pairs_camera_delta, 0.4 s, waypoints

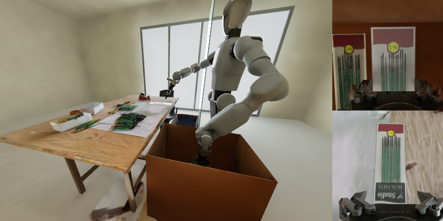R 0 -156 1295, -41 83 38, 20 -33 92, 95. L 223 420 678, 0 94 33, 96 10 -27, 80. Camera 362, 0 -94 -34

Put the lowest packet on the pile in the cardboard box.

R: position x=+0 y=+5 z=+1 rotation rx=+0.0 ry=+0.1 rz=+0.1 grip=-1 | L: position x=+0 y=+3 z=+0 rotation rx=-0.1 ry=+0.0 rz=+0.0 grip=-14
